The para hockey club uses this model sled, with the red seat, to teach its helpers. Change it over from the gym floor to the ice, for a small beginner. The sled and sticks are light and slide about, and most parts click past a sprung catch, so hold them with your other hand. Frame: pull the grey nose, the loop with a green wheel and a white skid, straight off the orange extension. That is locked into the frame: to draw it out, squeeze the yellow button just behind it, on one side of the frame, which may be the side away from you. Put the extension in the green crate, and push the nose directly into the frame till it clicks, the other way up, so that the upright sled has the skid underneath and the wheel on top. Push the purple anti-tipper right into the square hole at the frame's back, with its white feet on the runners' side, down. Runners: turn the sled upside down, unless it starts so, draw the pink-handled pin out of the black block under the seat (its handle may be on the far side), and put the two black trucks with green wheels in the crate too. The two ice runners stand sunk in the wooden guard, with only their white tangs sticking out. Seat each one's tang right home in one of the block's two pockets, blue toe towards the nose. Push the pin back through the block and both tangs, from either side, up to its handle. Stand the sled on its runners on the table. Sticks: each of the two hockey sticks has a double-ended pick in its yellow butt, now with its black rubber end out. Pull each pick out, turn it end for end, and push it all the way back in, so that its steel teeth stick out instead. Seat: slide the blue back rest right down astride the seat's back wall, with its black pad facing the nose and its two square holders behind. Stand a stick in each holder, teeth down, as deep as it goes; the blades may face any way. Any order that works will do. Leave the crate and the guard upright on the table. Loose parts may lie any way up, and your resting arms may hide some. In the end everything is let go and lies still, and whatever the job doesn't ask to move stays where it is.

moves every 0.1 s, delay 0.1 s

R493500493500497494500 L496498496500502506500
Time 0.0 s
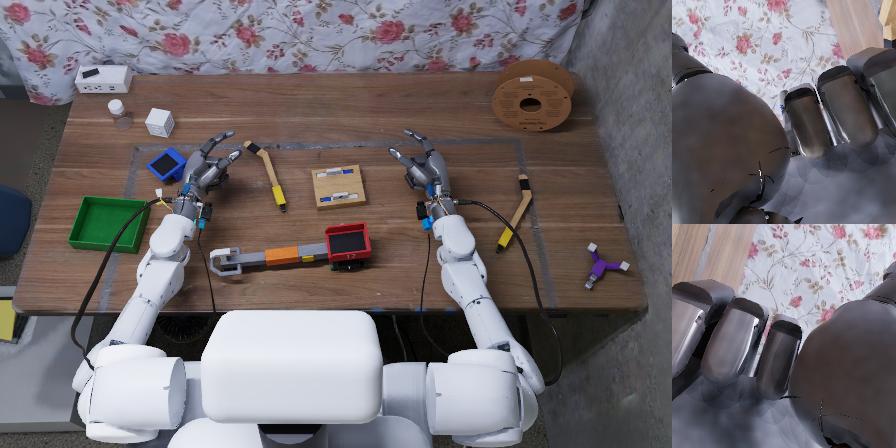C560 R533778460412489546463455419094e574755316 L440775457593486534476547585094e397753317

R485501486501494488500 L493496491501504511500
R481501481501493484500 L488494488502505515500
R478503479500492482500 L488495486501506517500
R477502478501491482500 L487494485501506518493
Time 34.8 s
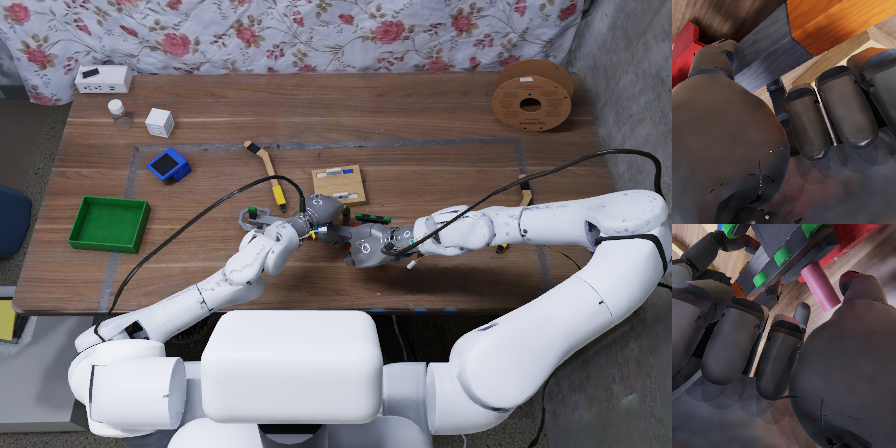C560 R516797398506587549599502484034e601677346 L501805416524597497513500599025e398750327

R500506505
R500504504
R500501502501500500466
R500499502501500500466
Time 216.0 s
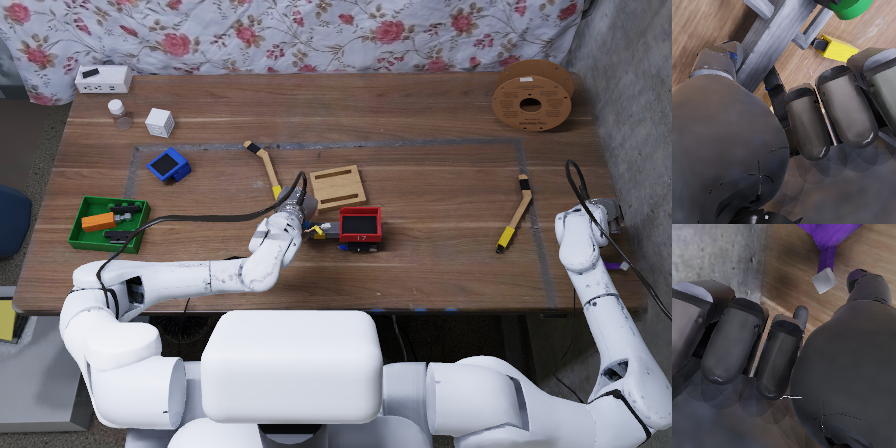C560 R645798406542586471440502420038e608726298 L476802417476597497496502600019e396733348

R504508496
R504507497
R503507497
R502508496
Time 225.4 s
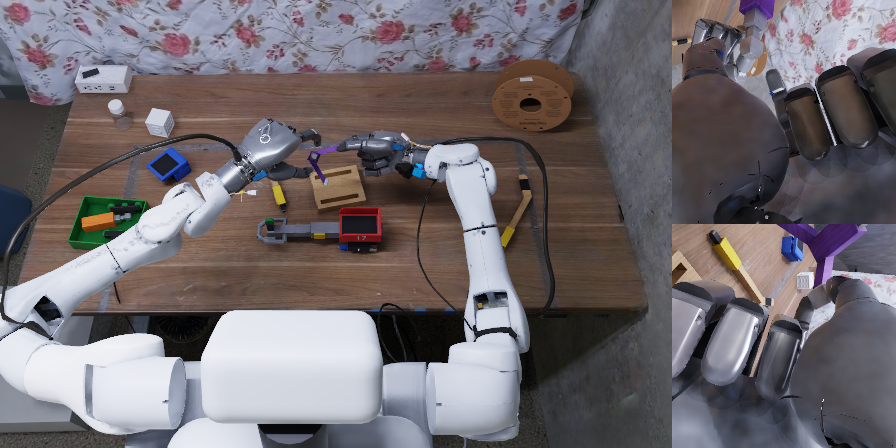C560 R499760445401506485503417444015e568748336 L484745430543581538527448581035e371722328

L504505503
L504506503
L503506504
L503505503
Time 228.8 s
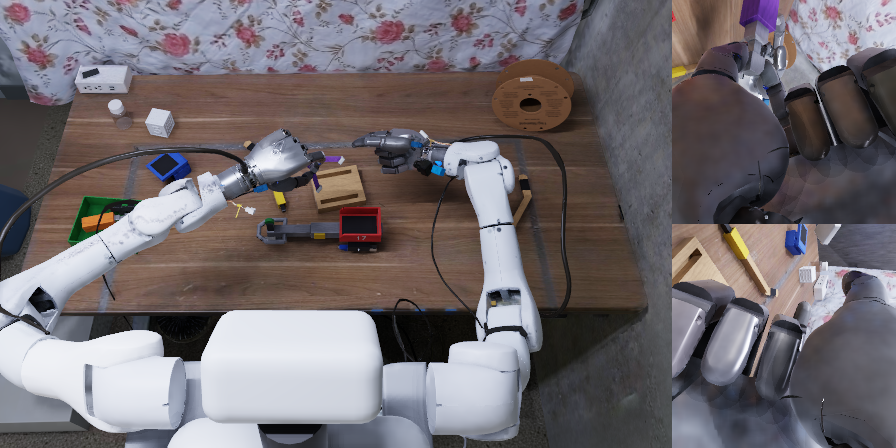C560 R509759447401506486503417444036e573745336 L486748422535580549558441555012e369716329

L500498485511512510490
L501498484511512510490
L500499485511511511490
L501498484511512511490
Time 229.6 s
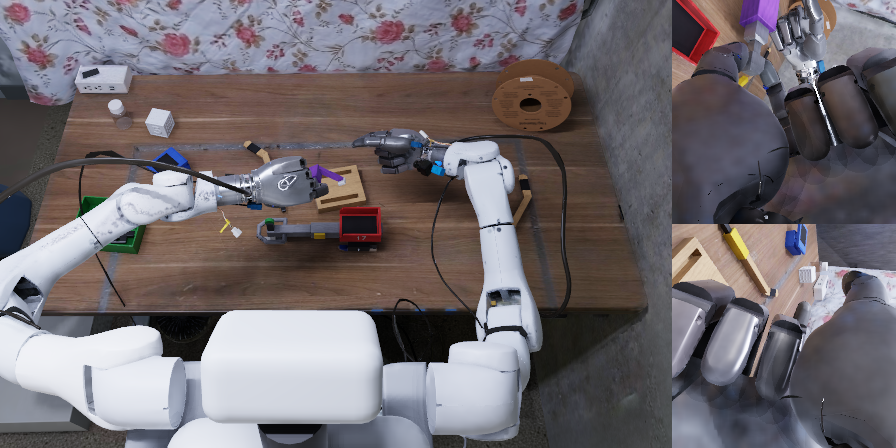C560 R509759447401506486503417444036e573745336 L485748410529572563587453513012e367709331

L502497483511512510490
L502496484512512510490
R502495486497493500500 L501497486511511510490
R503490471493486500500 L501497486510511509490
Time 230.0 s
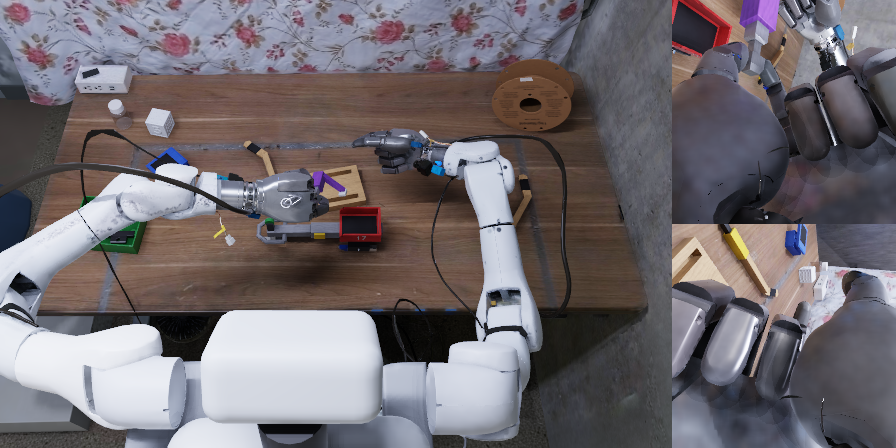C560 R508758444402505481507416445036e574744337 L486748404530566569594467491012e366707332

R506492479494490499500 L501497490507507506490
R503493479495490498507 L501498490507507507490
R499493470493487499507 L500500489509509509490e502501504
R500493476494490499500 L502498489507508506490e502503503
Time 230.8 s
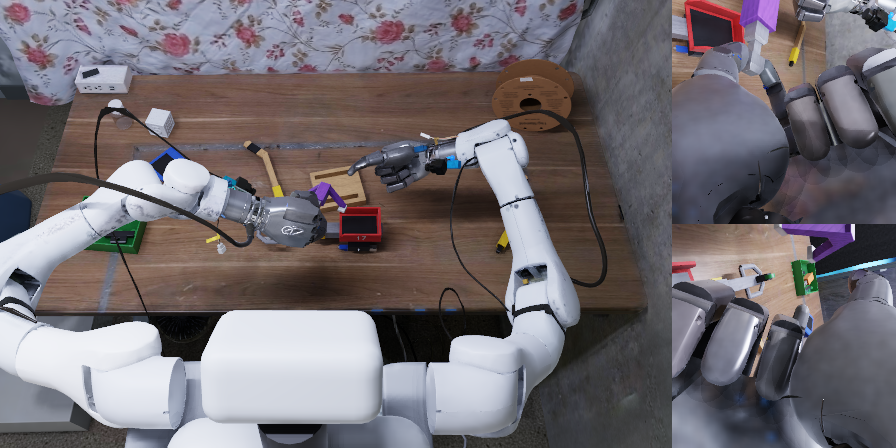C560 R508750422414499449521408466045e585730342 L485747395533556576593492465012e367704335

R499493471493487499500 L501499489508508508490
R499493476494489499500 L503499488506507507490
R496497483497494499505e510484502 L503499490506507505490
R492499486498497499505e512487499 L502499492505506504490
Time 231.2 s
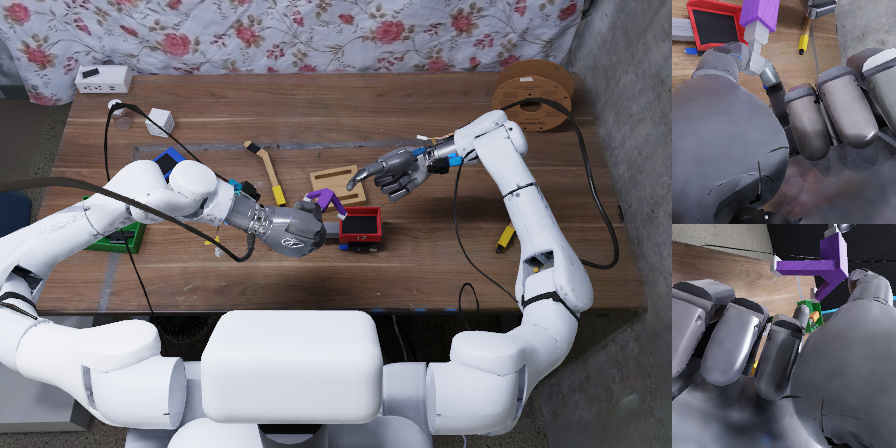C560 R507747412422495437525406477048e588725345 L486747392536551578590505456012e368703336

R493500485498497499500 L501500492504505504490e503504504
R493500488 L501500494504504504490e503505504
R494499491499499499500 L502499494503503502490
R496499492e507490500 L501500496502503502490
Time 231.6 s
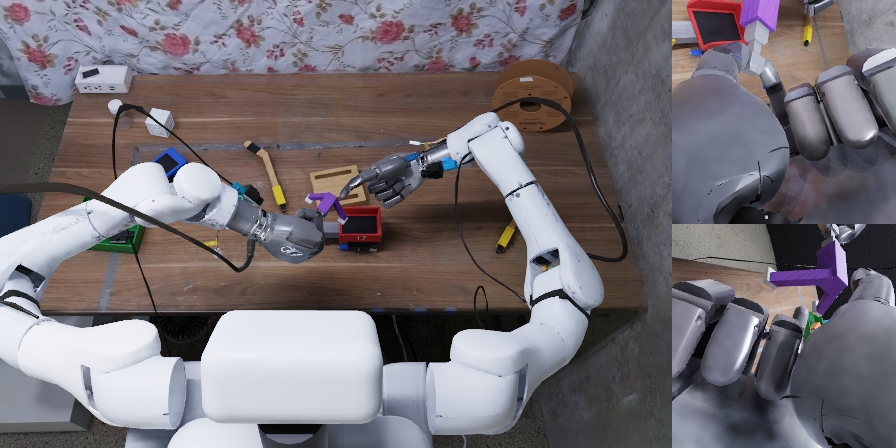C560 R504747407424494435525405480049e591722344 L486747390538549578587511451012e368704337

R497499494500499500500e508487500 L500500497502502502490
R500501496 L501500498
L501500496503503503490
L500500494505505505490
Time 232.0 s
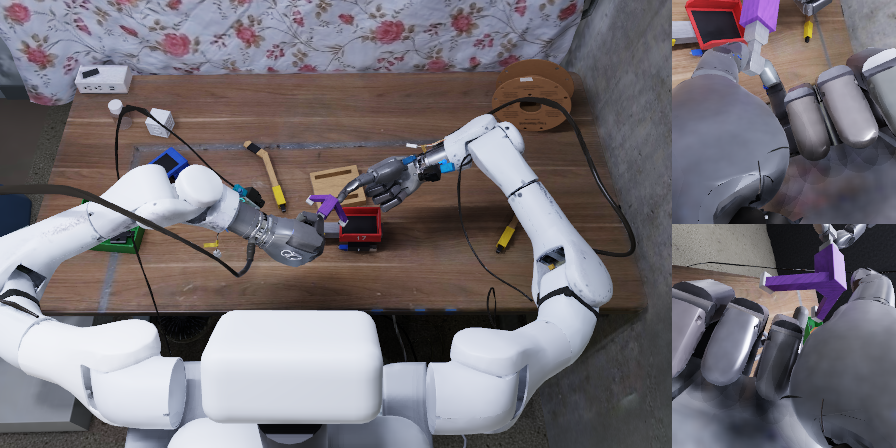C560 R503747405425494434526405480049e593719344 L485747389538548579585516450012e369703338

L502500491505506505490
Re503492502 L502500494502504502490
Re503492502 L501500497
hold
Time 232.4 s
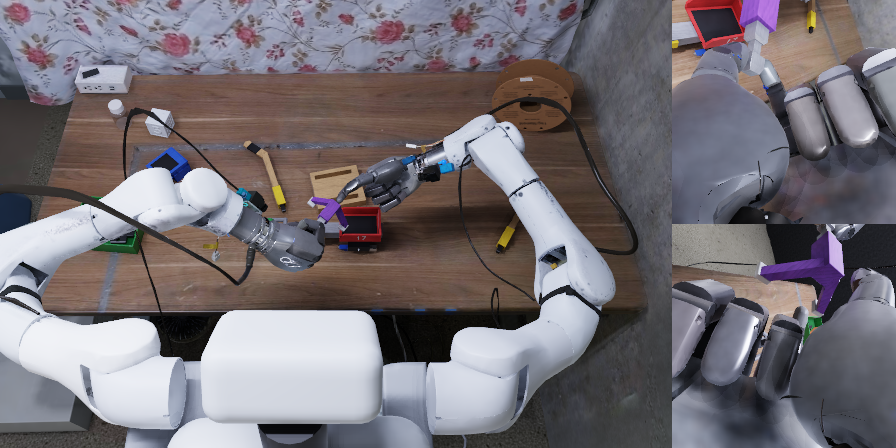C560 R503747405425494434525405480049e593718344 L486747386541546579581521445012e369703339

hold
hold
hold
hold
hold
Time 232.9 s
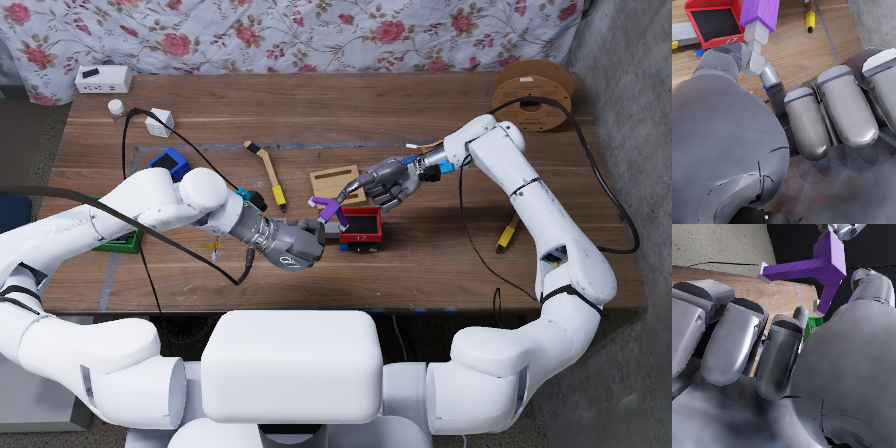C560 R503747405425494434526405480049e594718344 L486746387541546579581521445012e369703339

hold
R494499495500500499496
R489498490
R488497488
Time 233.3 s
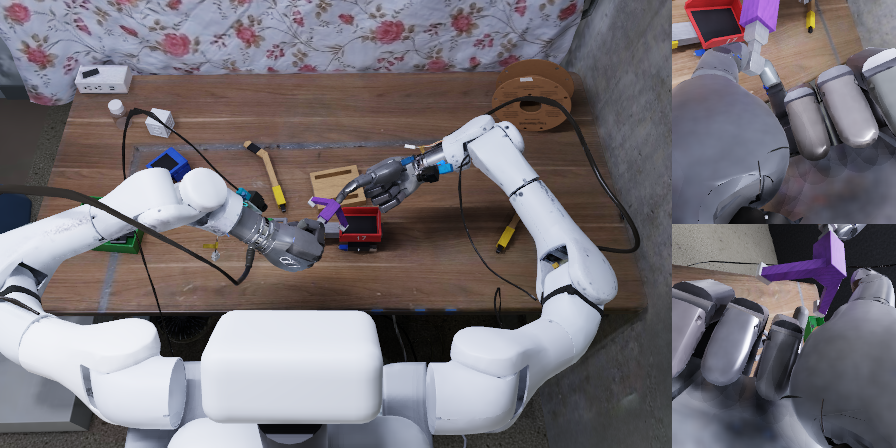C560 R501746404425495434525405480048e594718344 L486747387541546579581521445012e369703339

R493499493
R495499495500501499500
R494499495
R494498493
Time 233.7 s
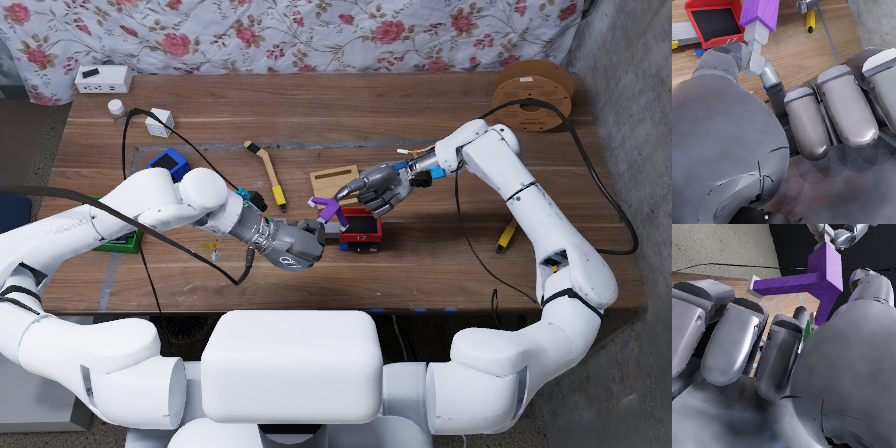C560 R498746401424496435523405479048e594719343 L486747387541546579581521445012e369703339

R495499494e504498497
R495499494e504497498
R495500495500501499500
R496500496
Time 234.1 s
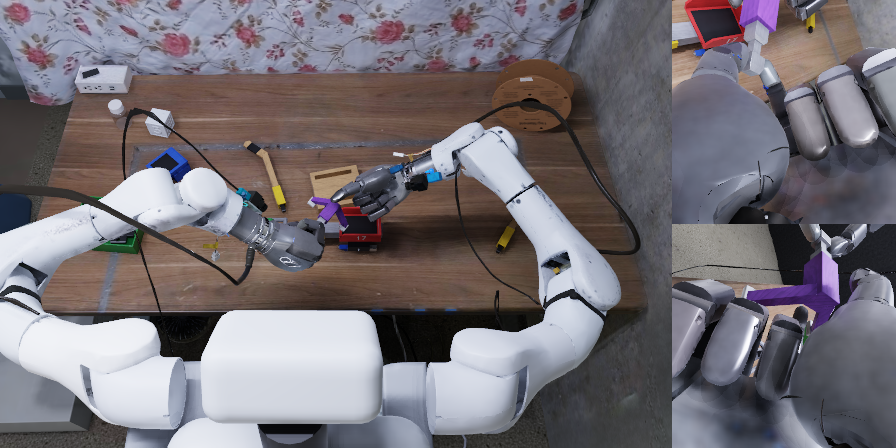C560 R496746399424496435523405479048e595719342 L486747387541546579581521445012e369703339

R499500497500500500460
R500500499500500500460
R500500500500500500484
R500500500500500500484
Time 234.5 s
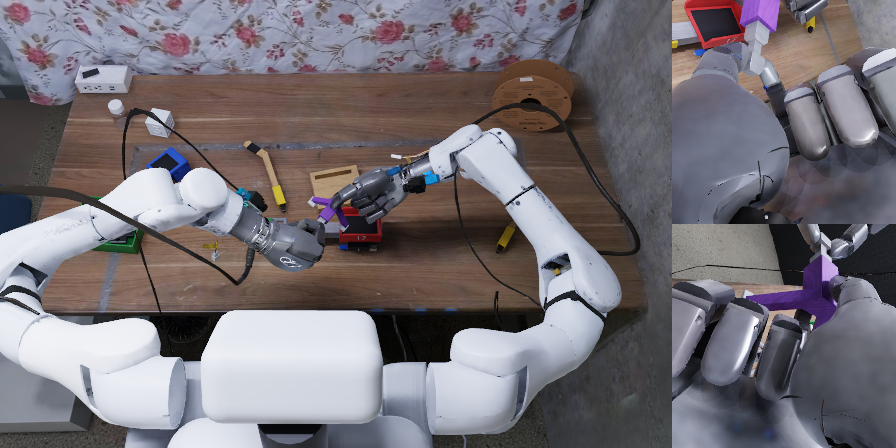C560 R495746398424496435523405479019e595719341 L486747386541546579581521445012e369703339

R500500500500500500484
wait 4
L500500500500499500526
L500500500500499500526
L500500500501500501517
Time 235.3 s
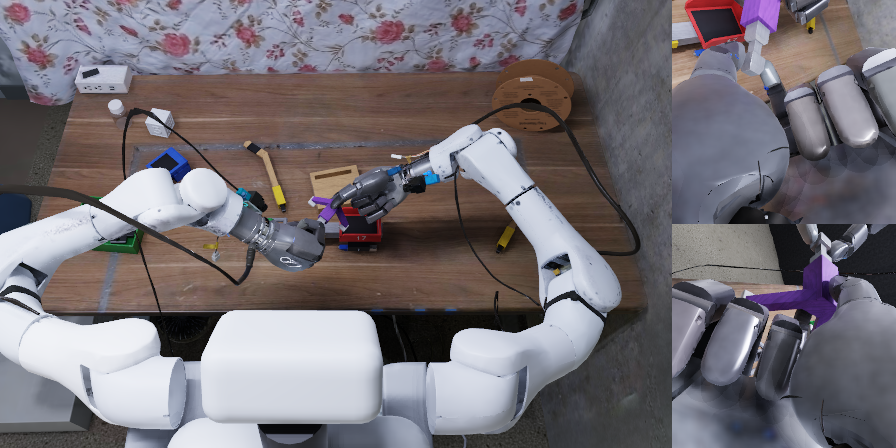C560 R495746399424496435523405479019e595719341 L486747387540546579582521446031e369703339

hold
hold
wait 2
L494493488
L488486476
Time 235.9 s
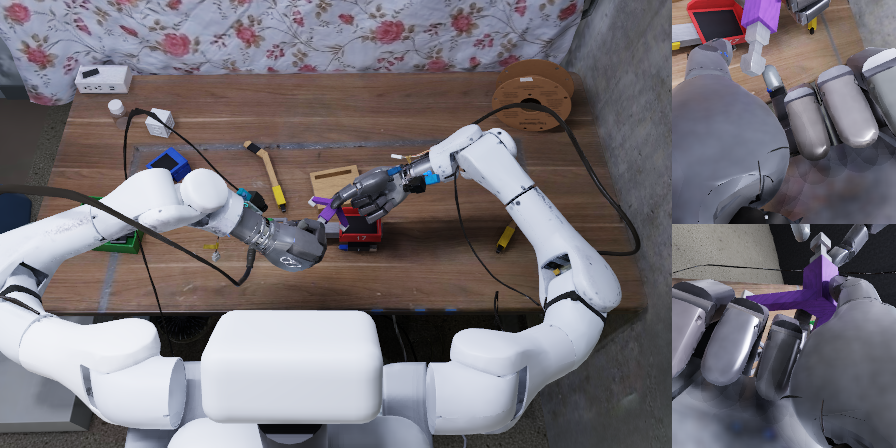C560 R495746399424496435523405479019e595719341 L485746384540547578581521446033e368701338

L487485481501499500500
L492492493
L497498500
R514504502499504500490
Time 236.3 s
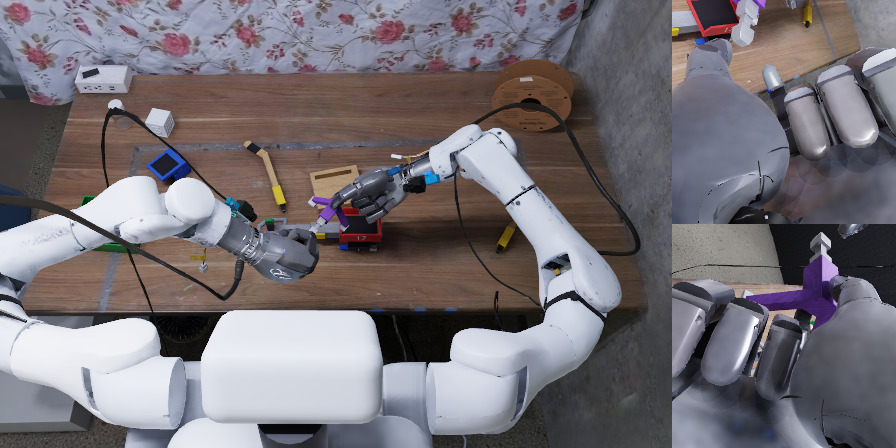C560 R495746398424496435523405479019e596719340 L482742379540546579582521446033e365697333

R528508505498507499490
R528508506498507498490
R527506506498508499490 L499499501497496498500e501509498
R532508506498509499490 L499498503494492496500e500510496
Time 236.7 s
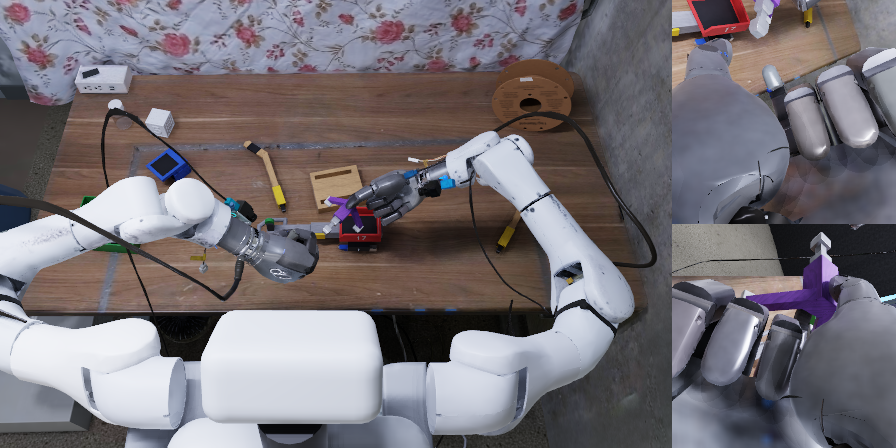C560 R505748400418495443520404480019e600718335 L482742379539548579583520447033e365697333

R537511507498510498490 L499497506494490495500
R522506505499506499490 L499499505497494497500
R522506505498505500490 L499500506496494497500
R529507506498507500490 L500500507494491496500
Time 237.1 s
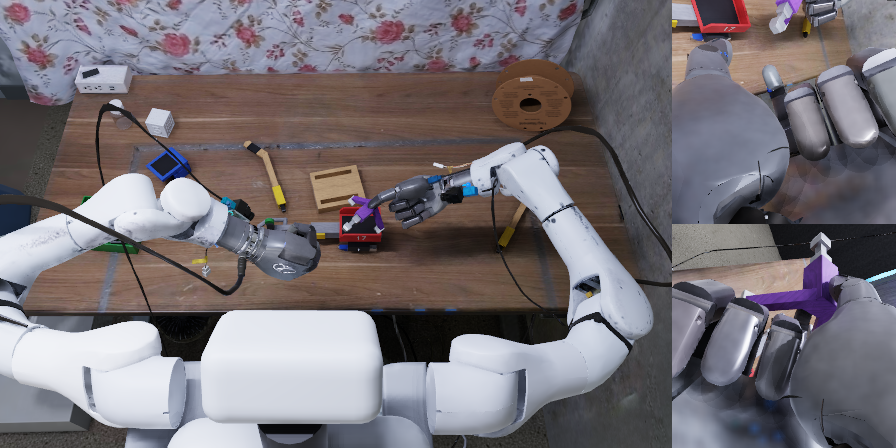C560 R515752402413494451517403481019e605716329 L482741380534552579589511455033e365700332

R538511508497510498490 L500500510494490495500e503514499
R523506505499506499490 L500501507496494497500e503514500
R522508505499507499490 L501501506496494497500
R528511506498509499490 L502500507494491496500
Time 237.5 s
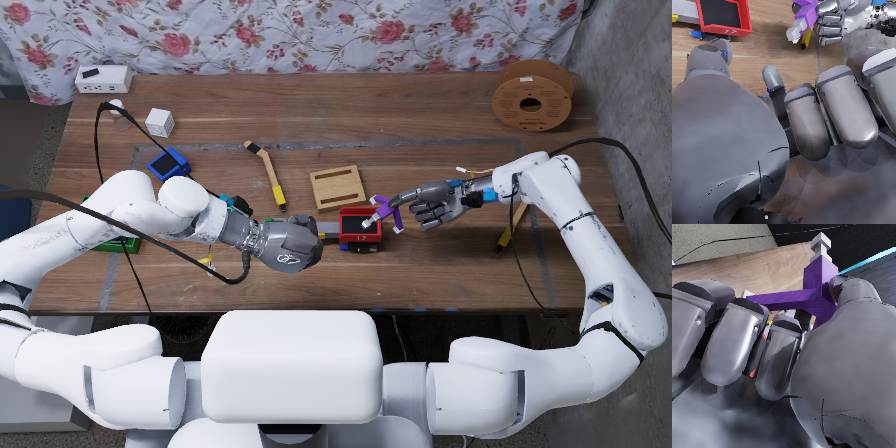C560 R526755404408494461514403482019e607714324 L482742382527556578594503465033e365703331

R536515508497511498490 L502500509493490495500
R532518508496511498490 L501501509493490495500
R529523508496512498490 L501502508493490495500e502513497
R526524508497512498490 L501502508493490495500e503515497
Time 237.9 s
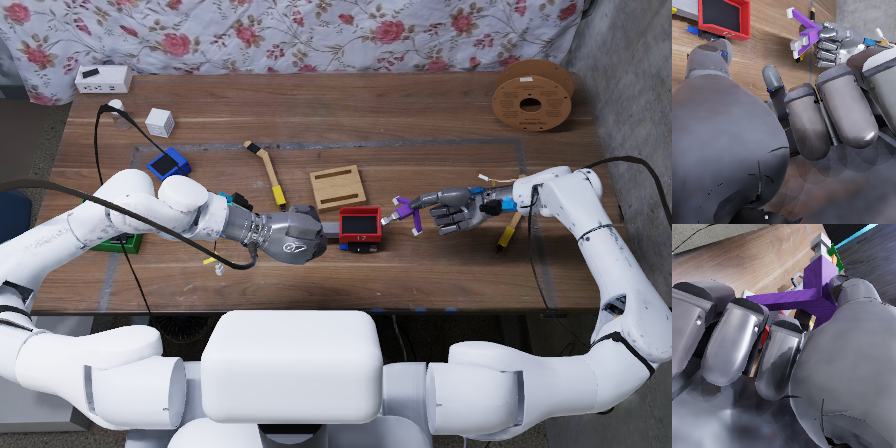C560 R539763407403495476509401485019e609714319 L483741385520562576598494479033e366705331

R522527508497512498490 L502501508493490494500
R518530508496512499490e497516488 L502501509493489494500
R516530507496512499490e495519489 L501502508493490495500
R511532507497512499490 L500503508493490496500
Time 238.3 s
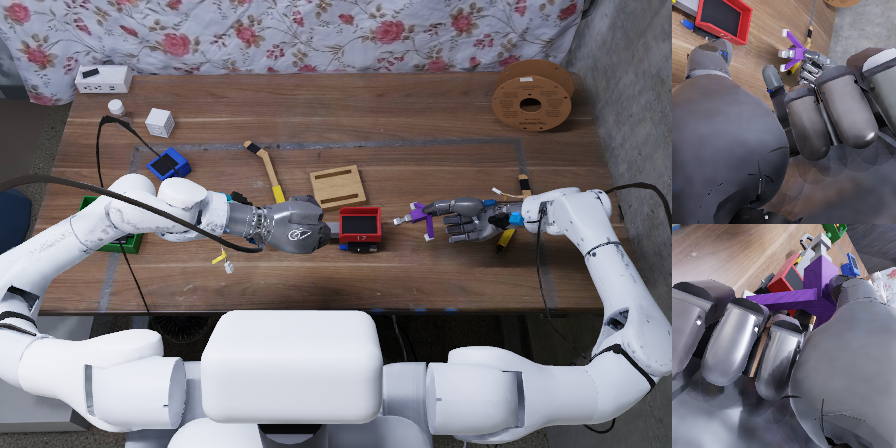C560 R546775411400497493504401489019e609718314 L484741388515568572599484494033e366709330

R507532507497511499490 L500504508493490496500
R505534507496511499490 L501504508493490495500e503514497
R505534508496512499490 L502505507493490495500e504516496
R504534508497512500490 L503505507493490494500
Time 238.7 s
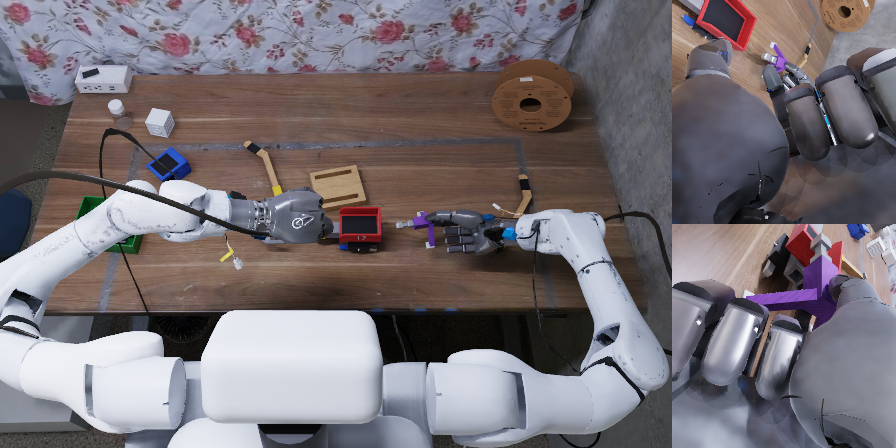C560 R549789414401500510500400494019e607725311 L485743391509574567597478511033e367712328

R503534507497511500490 L502505507493490494500
R502520504498506500490 L501504504495495497500
R492514504499505500490 L501506506494493496500
R483518506499507499490 L502509510491487494500
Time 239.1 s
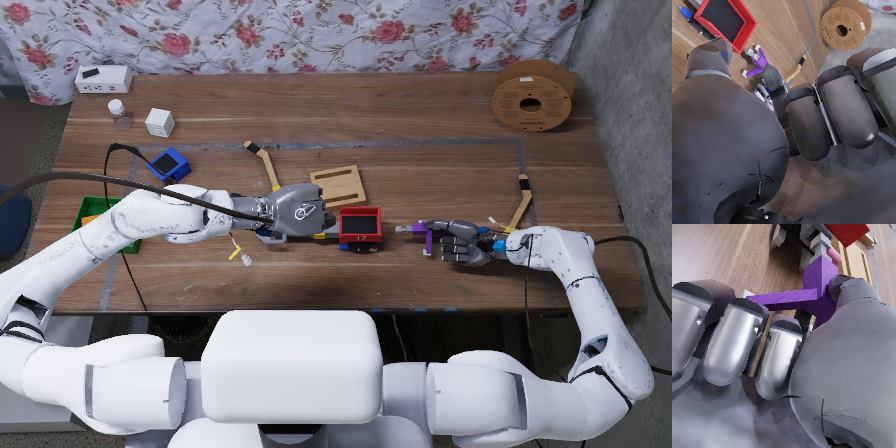C560 R550799417402501522498400497019e604731309 L485744394507578562593473524033e368716327

R484513501499504500490 L503514510489485493500
R493502499 L504515508489486492500
R501498502 L504517508489485492500
R501498502 L503519509489485492500
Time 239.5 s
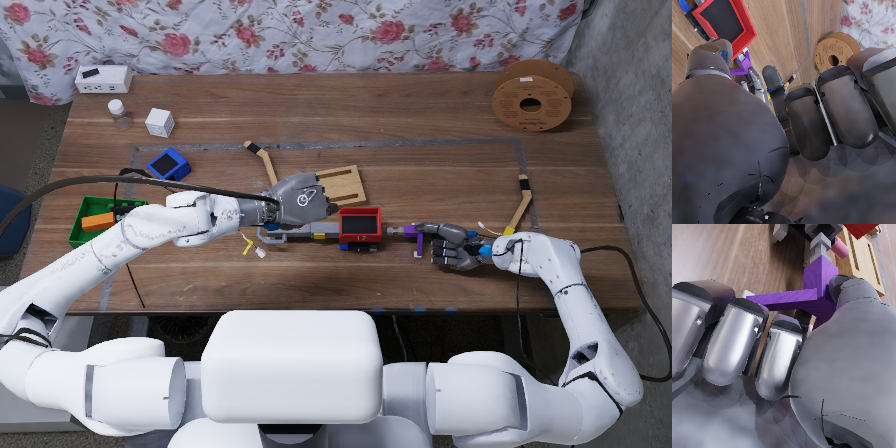C560 R545802416403501525498400499019e602734308 L486749399503586551582469548033e370723325

R501499502 L504520508489486492507
R501499502 L504522509489486493507
L504523509489486492506
L505525508488485492500
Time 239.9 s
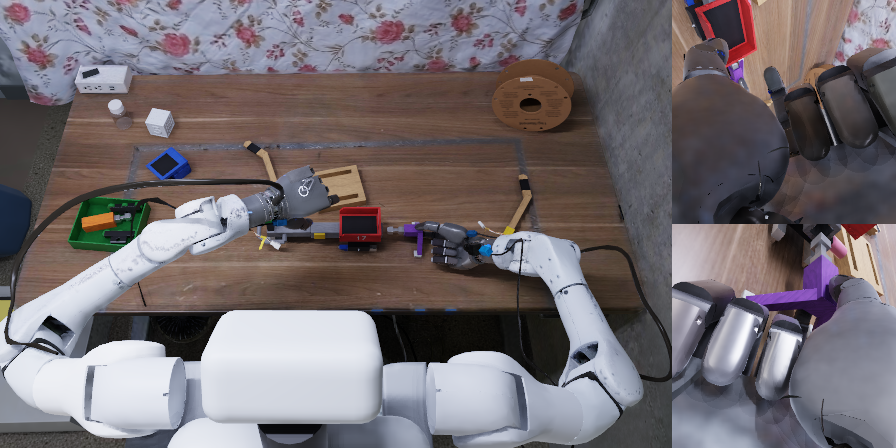C560 R545802417403501525498400498019e602734308 L487756403504592538566469568040e375732322

L504527508488485492500e519528490
L505528508489486492500
L504530508489485492506
L504531508488485492506
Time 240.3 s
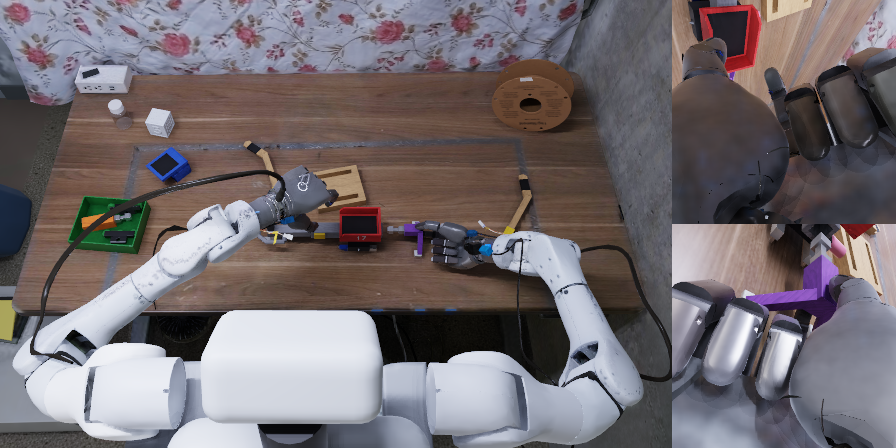C560 R546802417403501525498400498019e602734308 L488766408507596525546474585043e382742319

L505531507488486492506
L504531509489486492500
L505531509489485492505
L504530508489486493500
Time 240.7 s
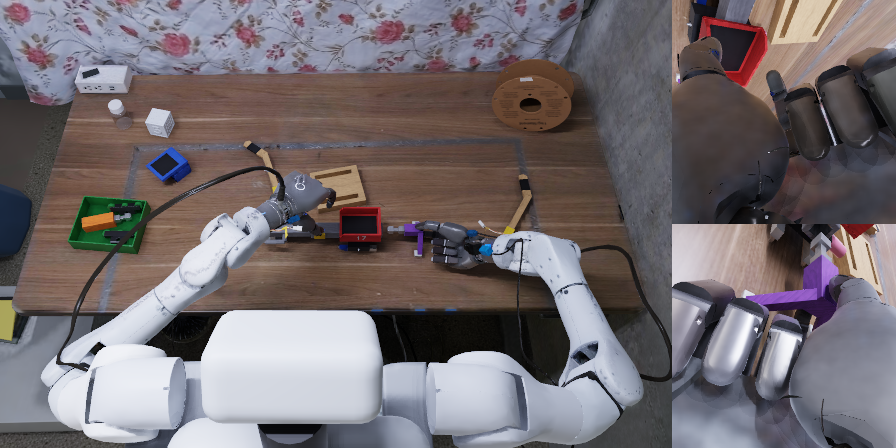C560 R546802417403501525498400498019e602734308 L489778412515598513524484596050e390749315

L504519503493492496500
L503516504495493497500
L503516505494492496500
L502518504494492496500
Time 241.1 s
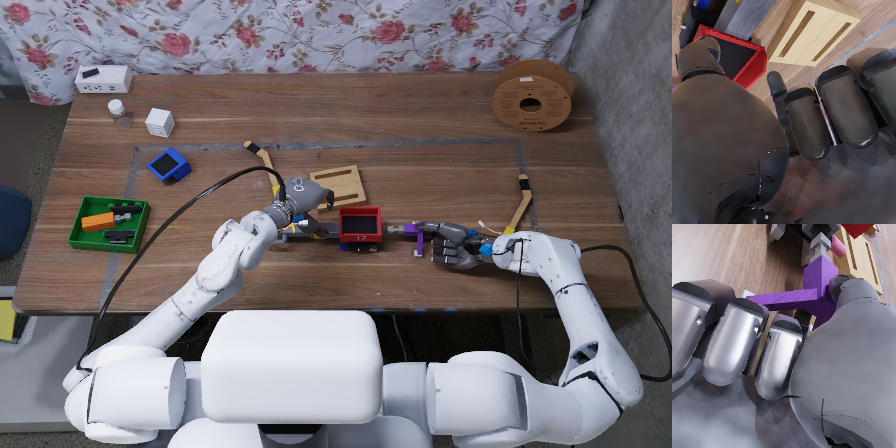C560 R546802417403501525498400498019e602734308 L491785414520598506511492599051e397754314

L502513503495494497500
L502511503496495497505
L502509503497496497505
L501509502497496498500
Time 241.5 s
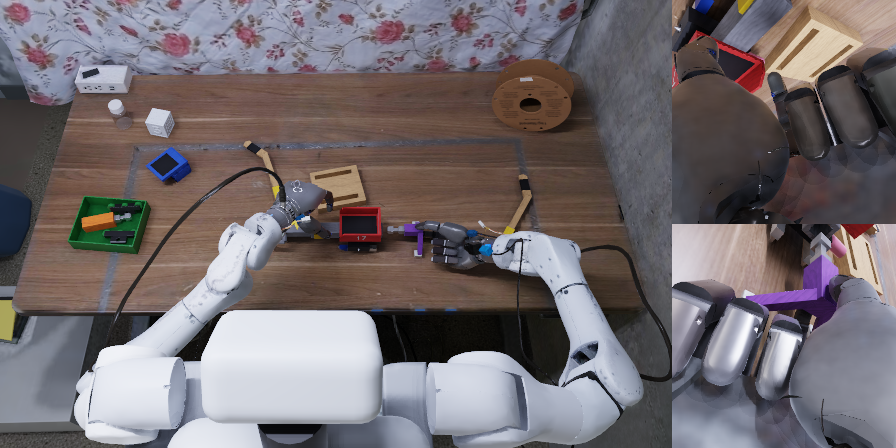C560 R546802417403501525498400498019e602734308 L491789416524597502504497600055e401756313

L501508502497496498500
L501508502497496498500
L501508502497497499500
L501505501
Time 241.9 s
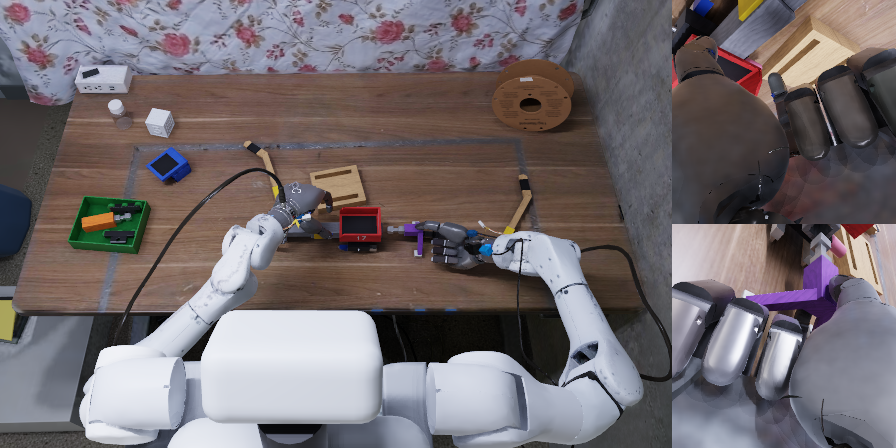C560 R546802417403501525498400498019e602734308 L491792417526597499498501600055e403757313

L501502501
hold
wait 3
R499500499 L502508501
R497500499499500501490 L504514501
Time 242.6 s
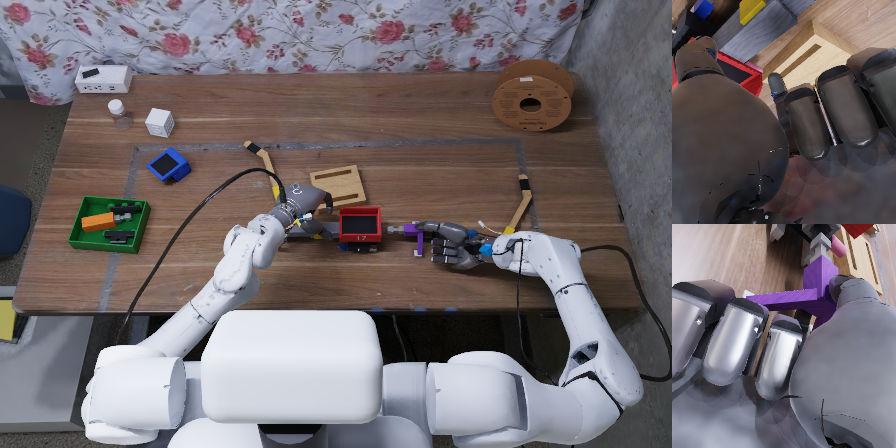C560 R546802417403502525498400498019e602734308 L492793417526596499498502600055e404758313

R496500499 L504516500500501500500
R497500499 L503510499
R498500499 L502509498500501500493
R498500499 L503508499500501499493
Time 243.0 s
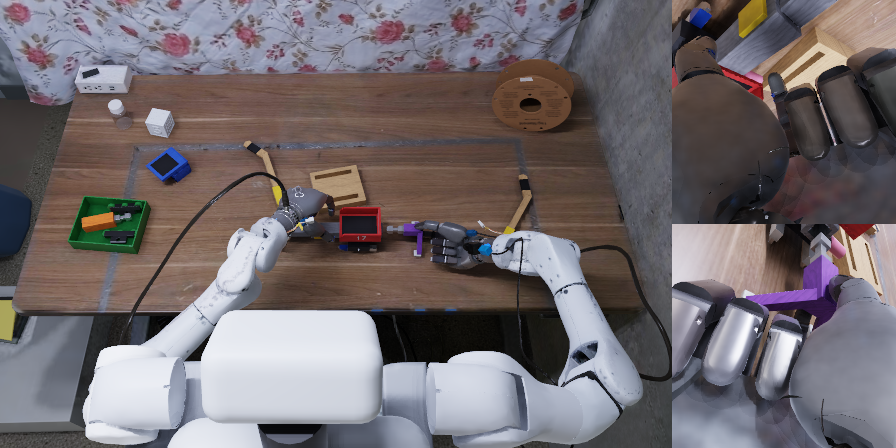C560 R545802417403501525499400499019e602734308 L493797418526597500499501600054e405758313

R498500499 L503510498
R498500499 L502509499
L502509498
L502509498
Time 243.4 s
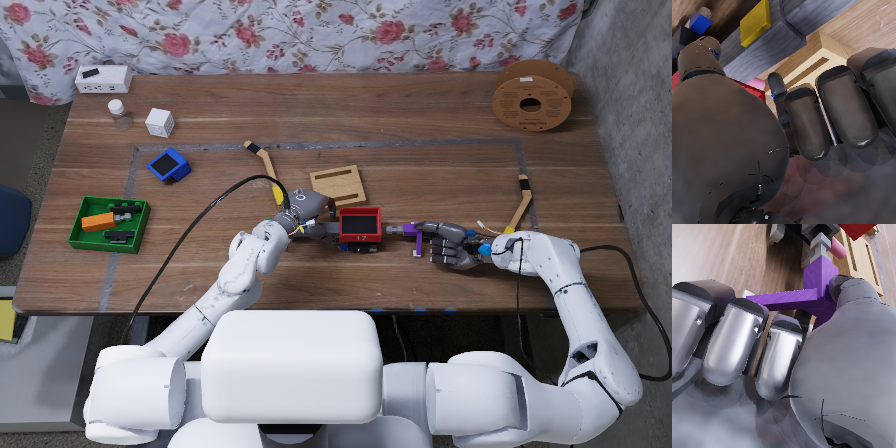C560 R545802417403501525499400499019e602734308 L493801418527596499499501600051e405758312

L502507498
L502503498499501500460
L502501499500501500460
L501500499500500500476
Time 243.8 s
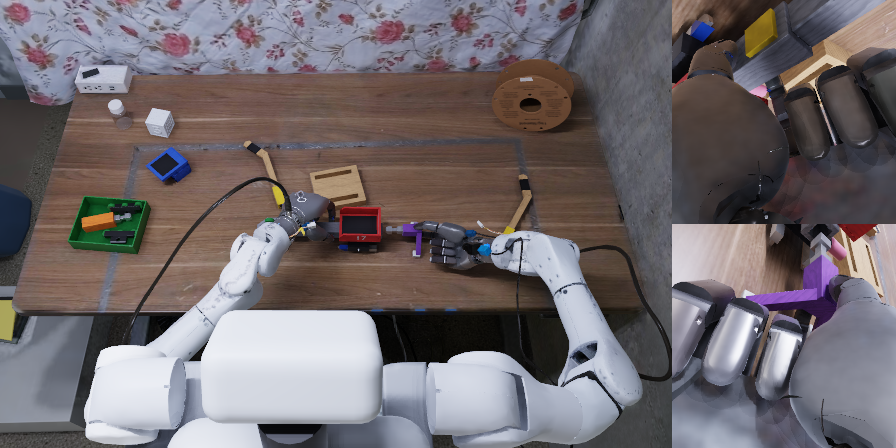C560 R545802417403501525499400499019e602734308 L494802418527596499499501600026e406758312

L500501499500500500476
L500500499500500500476
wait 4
R497500499
R495500497500501501490
